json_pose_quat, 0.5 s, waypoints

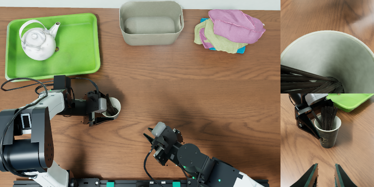R 167 -14 163, 58 70 -41, 77 -64 0, 17. L 272 121 61, 6 -89 -44, -100 -7 0, 66. Camera 44 39 904, 33 -3 -94, -1 -100 3
{"right": {"position": [0.167, -0.014, 0.163], "rotation": [0.230, -0.761, -0.356, -0.491], "gripper": 0.017}, "left": {"position": [0.272, 0.121, 0.061], "rotation": [0.359, 0.621, -0.580, 0.386], "gripper": 0.066}}

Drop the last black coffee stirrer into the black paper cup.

{"right": {"gripper": 0.018}, "left": {"position": [0.275, 0.121, 0.061], "rotation": [0.355, 0.621, -0.583, 0.385], "gripper": 0.068}}
